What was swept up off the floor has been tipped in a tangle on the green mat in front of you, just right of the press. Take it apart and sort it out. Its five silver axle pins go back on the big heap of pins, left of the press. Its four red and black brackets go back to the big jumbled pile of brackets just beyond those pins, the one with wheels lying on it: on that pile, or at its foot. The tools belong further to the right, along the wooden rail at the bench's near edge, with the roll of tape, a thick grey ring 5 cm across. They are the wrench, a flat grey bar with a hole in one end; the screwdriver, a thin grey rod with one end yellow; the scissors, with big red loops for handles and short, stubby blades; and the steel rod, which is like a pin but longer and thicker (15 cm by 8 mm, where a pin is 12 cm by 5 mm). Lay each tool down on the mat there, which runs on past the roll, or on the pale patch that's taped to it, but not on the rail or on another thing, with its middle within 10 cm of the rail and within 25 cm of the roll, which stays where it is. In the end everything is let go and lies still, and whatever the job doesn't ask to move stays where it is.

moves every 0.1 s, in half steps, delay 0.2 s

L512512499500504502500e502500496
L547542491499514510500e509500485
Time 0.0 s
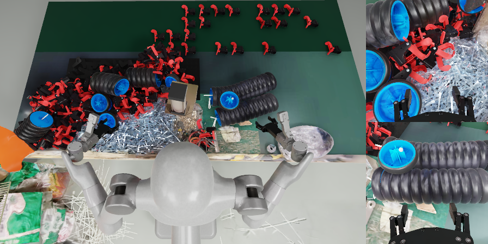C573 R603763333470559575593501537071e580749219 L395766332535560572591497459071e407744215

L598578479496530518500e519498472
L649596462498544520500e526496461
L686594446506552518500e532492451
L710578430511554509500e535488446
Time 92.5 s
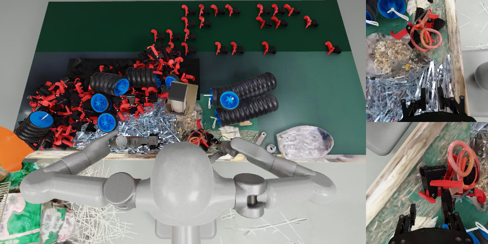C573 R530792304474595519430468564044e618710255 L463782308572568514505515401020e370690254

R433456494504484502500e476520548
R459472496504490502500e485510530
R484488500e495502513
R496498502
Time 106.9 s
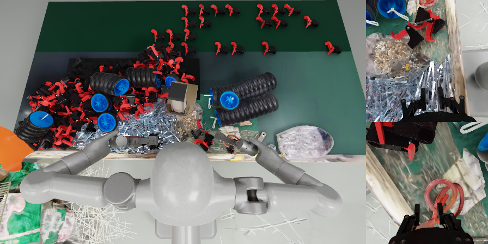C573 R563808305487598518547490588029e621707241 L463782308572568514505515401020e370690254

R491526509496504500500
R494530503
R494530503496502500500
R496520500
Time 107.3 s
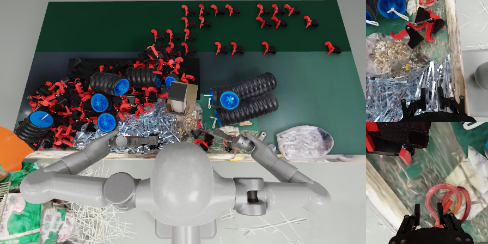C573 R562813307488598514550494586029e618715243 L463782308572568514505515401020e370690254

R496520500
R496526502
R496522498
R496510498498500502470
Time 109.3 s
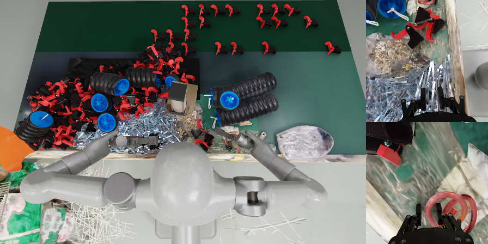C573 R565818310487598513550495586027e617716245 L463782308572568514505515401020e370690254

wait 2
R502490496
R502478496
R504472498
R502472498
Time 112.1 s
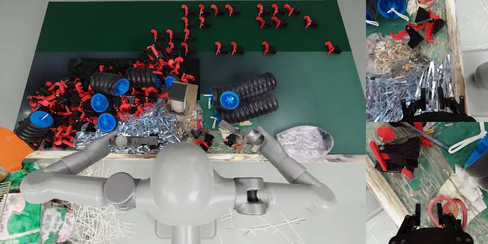C573 R557799314461591515553509584027e620709239 L463782308572568514505515401020e370690254

R523496512506516540500e487524449
R545492504509516535500e487518443
R566490496513518531500e486510439
R585490484513518527500e486504439
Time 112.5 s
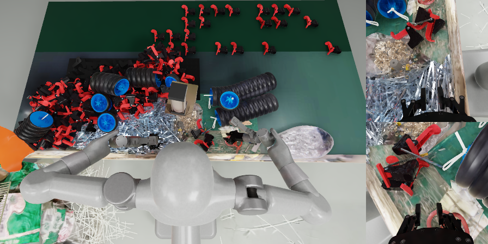C573 R560796319438574525556519581027e618713230 L463782308572568514505515401020e370690254

R598492471512516519500e484498441
R601492466513516511500e487494443
R595492461513514507500e487490449
R582494458510512503500e490488459
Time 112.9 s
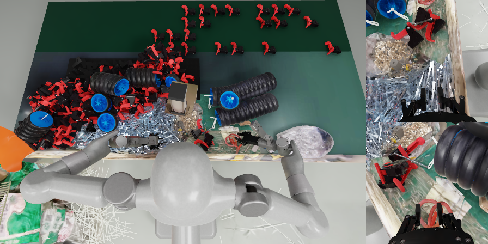C573 R581791315431559542562518577027e615713218 L463782308572568514505515401020e370690254

R565496464506508501500e491488469
R540498474502504500500e494494482
R517502488e497498490
R504502496
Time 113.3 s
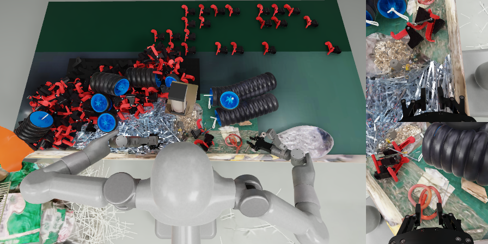C573 R592789310432556548565515575027e613712212 L463782308572568514505515401020e370690254

R502502496
R502502496
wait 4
L502506502500502502500e501502508
L507518505507510507500e504506524
L513532513515520515500e510510547
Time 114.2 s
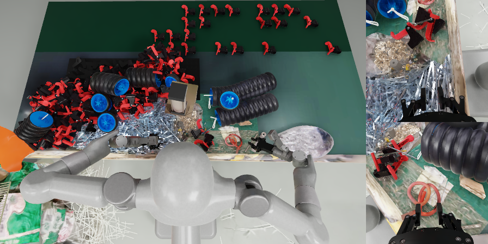C573 R592789309432556548565515574027e613712212 L463783308571569514503517401020e371691257

L524544520524528518500e518514567
L535550529532536521500e528520582
L547552534536544523500e539522593
L564548538542550520500e552524600
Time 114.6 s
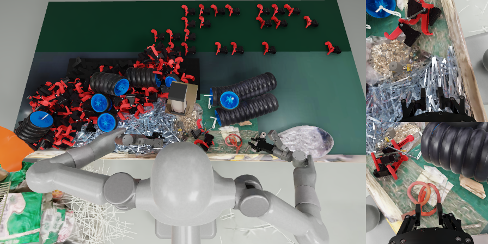C573 R592789309432556548565515574027e613712212 L467791312565575514482532407020e375693267

L580542541548554518500e564522600
L596532537551556513500e574522598
L611518532553556507500e581518589
L618506521551556503500e584516580
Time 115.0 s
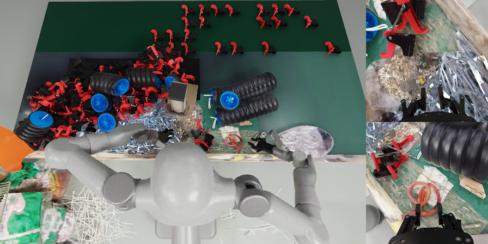C573 R592789309432556548565515574027e613712212 L482799321560578518445556438020e386697286

L619498507546556500500e583514569
L612492497542550496500e578510555
L597490489534540495500e568508542
L575492485524530496500e553506529
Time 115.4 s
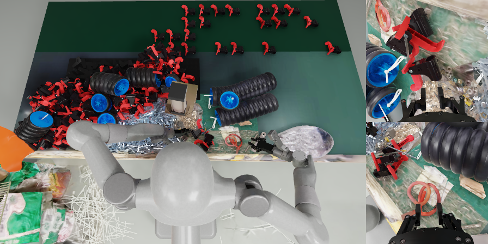C573 R592789309432556548565515574027e613712212 L507799324568571519430570487020e401700300

L545494490516520497500e532504517
L518498496506508497500e513502507
hold
hold
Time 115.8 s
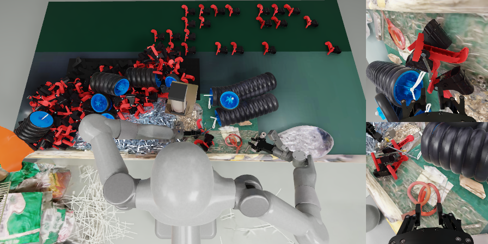C573 R592789309432556548565515574027e613712212 L517797322572567517432573506020e410701305

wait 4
L512514503
L525526506
L531528505
L531524505
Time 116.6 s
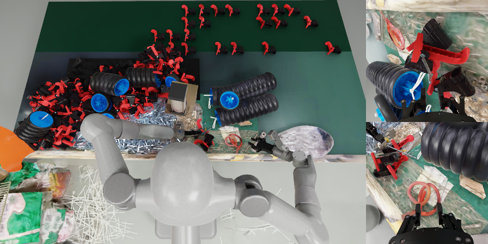C573 R592789309432556548565515574027e613712212 L520801323572567517431573506020e413704306

L526520504
L522516504
L512508503500500500480e504518496
L500500500500500500480
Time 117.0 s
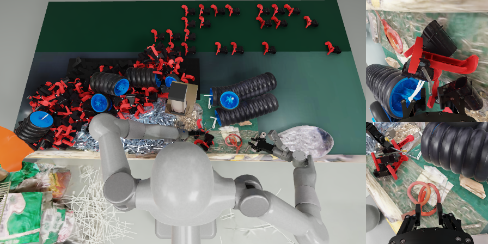C573 R592789309432556548565515574027e613712212 L524804324573567517432573506016e417707306

L500500500500500500489
hold
hold
hold
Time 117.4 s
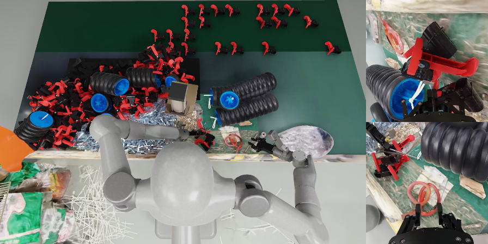C573 R592789309432556548565515574027e613712212 L524805324573567516432573506000e416708306

L492486501500500500514
L484472500500500500508
L484474502499492506508
L490480503497484510500
L498480502495478513508
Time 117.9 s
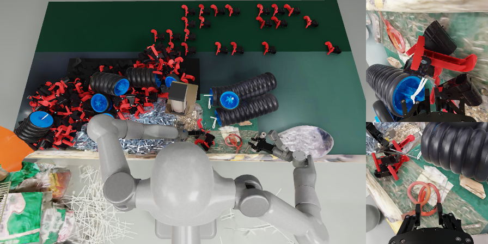C573 R592789309432556548565515574027e613712212 L522801324570569518430571504008e415706306

L496484504494474517507
L504484502494474517509
L506484501494474517506
L506484501494476517508
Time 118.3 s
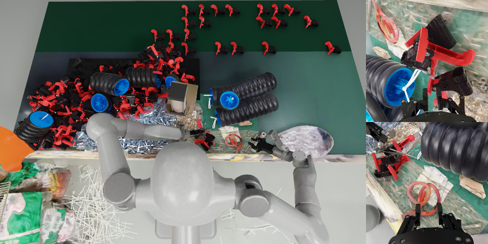C573 R592789309432556548565515574027e613712212 L520799325557578527422562487016e417704307

L506484501494476517506
L506484501496474516509
L506484501496474516507
L506484501494476517509
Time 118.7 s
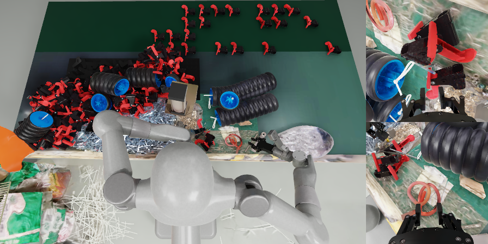C573 R592789309432556548565515574027e613712212 L520796326538587533419548466026e426703310

L505484506494474517506
L504490504497484508500
L506496501
hold
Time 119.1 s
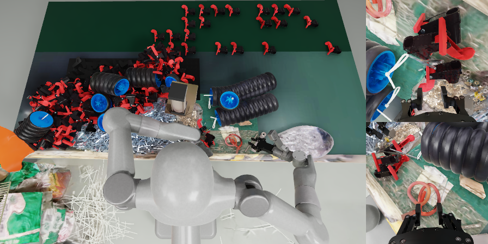C573 R592789309432556548565515574027e613712212 L521794326525591534420540454032e432702311

hold
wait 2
L509526509
L518552518
L515554515
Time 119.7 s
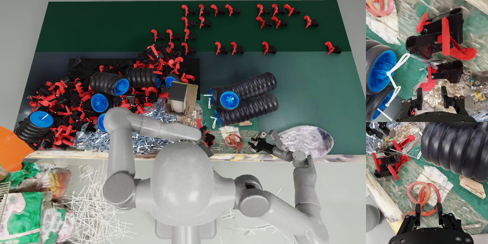C573 R592789309432556548565515574027e613712212 L522797328525590534421540453032e434704311

L511542511
L505522508500502500486
L500508502500502500486
L500502500500500500490
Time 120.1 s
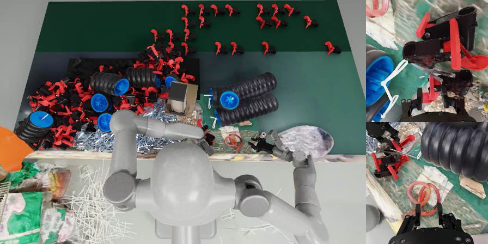C573 R592789309432556548565515574027e613712212 L524804330525591534421539454025e437708310

hold
hold
hold
hold
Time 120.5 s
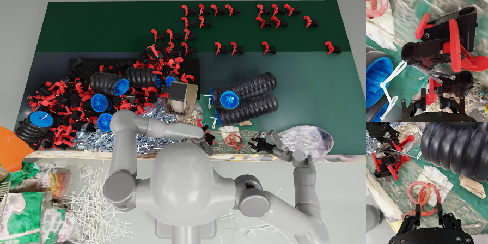C573 R592789309432556548565515574027e613712212 L524804330525591534421539453020e437708310

L500500500502500500480
L500500500502500500480
L500500498500502500490
L500500496500502500494
L500500496500502500494
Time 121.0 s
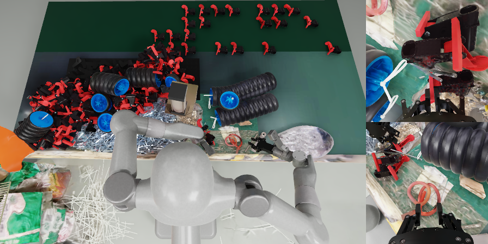C573 R592789309432556548565515574027e613712212 L524804330525590535421540454006e437708310

L500502498500500500494
L492494501
L484484503
L477470510
L479458512
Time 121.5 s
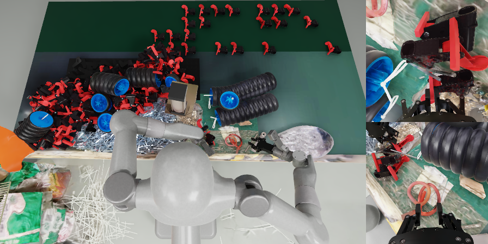C573 R592789309432556548565515574027e613712212 L522802330525590534421540454006e435706311

L489442507
L496432504e478470504
L501456506e486486501
L498486504
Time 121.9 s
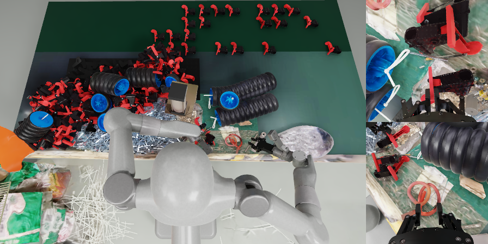C573 R592789309432556548565515574027e613712212 L520792331525591534420539454006e432702311

hold
hold
hold
hold
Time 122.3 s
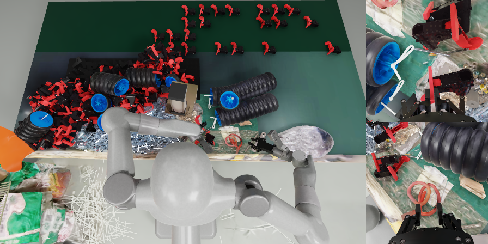C573 R592789309432556548565515574027e613712212 L520790331525590534420540454006e429700311

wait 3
L494500501500504502495e496496500
L473500494503516508495e482490500
L441502490506530518495e461480496
L410504484509542527495e443474491
L384500483511550535495e430468486
L361496479512554541495e422462479
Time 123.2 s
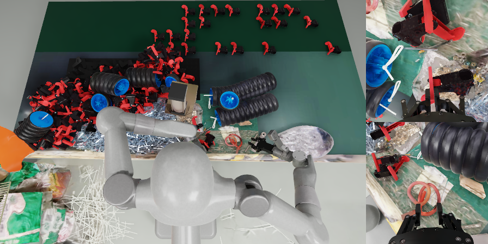C573 R592789309432556548565515574027e613712212 L509790330521592534409531474006e423697310

L350486484514554547495e419460472
L348476490519550548495e420462465
L361464497521546548494e426466461
L377458500520540544495e434470460
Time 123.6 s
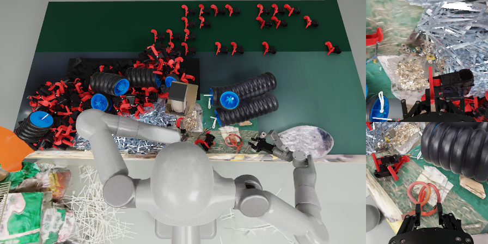C573 R592789309432556548565515574027e613712212 L476786327502591542402493520006e406689304

L404456503520534536495e444474461
L430462503515524529495e459482470
L460476502509512515495e476490480
L486490499505504506495e489496491
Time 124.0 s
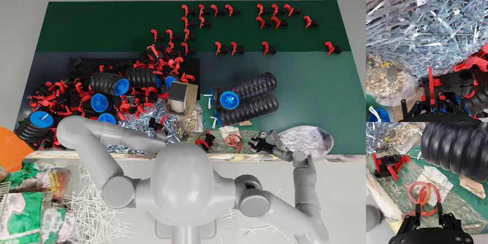C573 R592789309432556548565515574027e613712212 L458779328491584553413467537006e397685298

L496500498
hold
hold
hold
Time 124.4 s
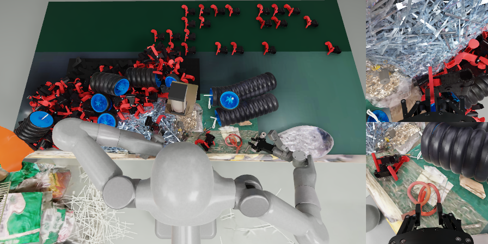C573 R592789309432556548565515574027e613712212 L456777328490583555414465538006e394684296

L499504512500498496495e496498496
L494508547503488488495e491494491
L481508594510474477495e485492485
L467502636517468468495e480490482
L447486664523466466495e476488476
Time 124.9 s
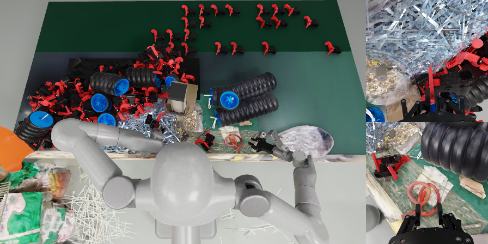C573 R592789309432556548565515574027e613712212 L456779341495581558407476526006e392683295

L430466675529468465495e476488476
L423452662531474469495e478490478
L424450628528482479495e482492482
L445464578519490488495e489496487
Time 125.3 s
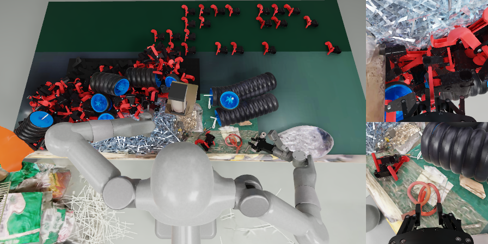C573 R592789309432556548565515574027e613712212 L443772375501569573400497505006e389682291

L473484531508494495495e495498494
L492498505
hold
hold
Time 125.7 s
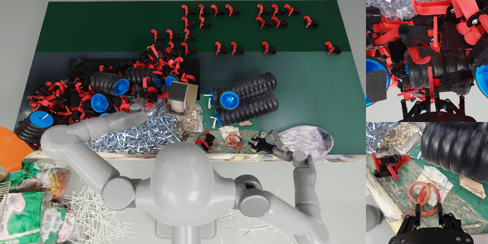C573 R592789309432556548565515574027e613712212 L438769381501564577400500501006e388682290

hold
L500528500500500500507
L500554500
L500554496
L500534496
L500524500e500524498
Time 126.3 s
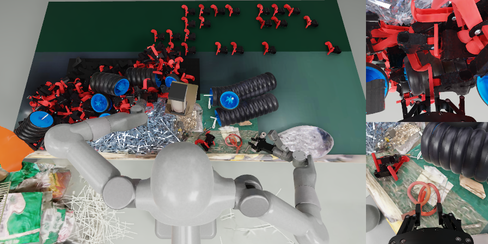C573 R592789309432556548565515574027e613712212 L438776381501564577400500501006e389685291

L500524500e498526498
L498516498498500500526
L494510497498500500526
L498504498500500500518
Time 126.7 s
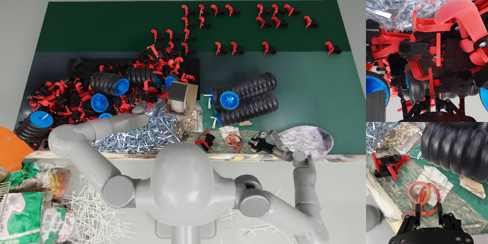C573 R592789309432556548565515574027e613712212 L439780382501564577400500502020e390688292

L498502498500500500505
hold
hold
hold
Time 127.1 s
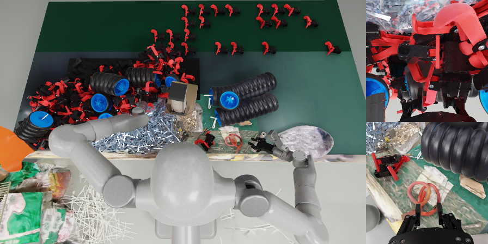C573 R592789309432556548565515574027e613712212 L439780381501564577400500502031e389688291

L497488490
L498472482
L498452482500498500535
L498440484500500500535
L499458494502500500523
L498482502502498500507
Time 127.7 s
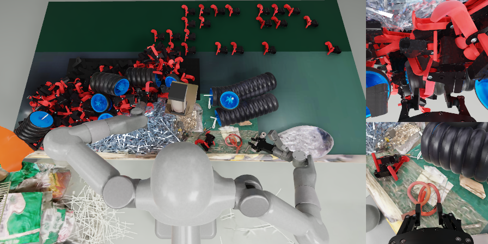C573 R592789309432556548565515574027e613712212 L438771377501565576400500502061e386685288

hold
hold
hold
hold
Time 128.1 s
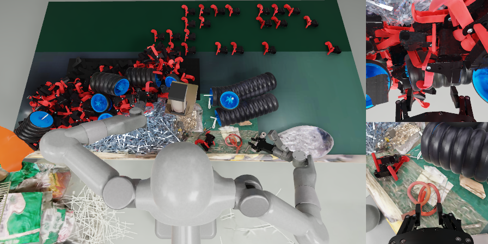C573 R592789309432556548565515574027e613712212 L438770377501564577400500501065e385685287

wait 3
L532524473493508495500e498510498
L607576397476528478500e496532496
L688618297456546458500e493558489
L623578352469530473500e495542490
L633556317465532465500e495548484
L685530245453544446500e492562475
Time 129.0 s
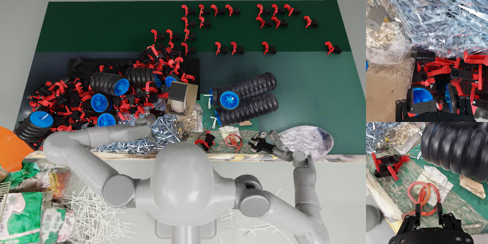C573 R592789309432556548565515574027e613712212 L464786350530576558405521521065e384692286

L619518312465528465500e494544482
L583488360475518470500e494532482
L575476376479516470500e494528482
L539490424487510485500e497516488
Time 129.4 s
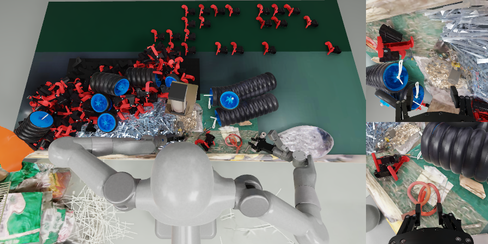C573 R592789309432556548565515574027e613712212 L494787308565571527424557532065e384700283

L505500487
hold
hold
hold
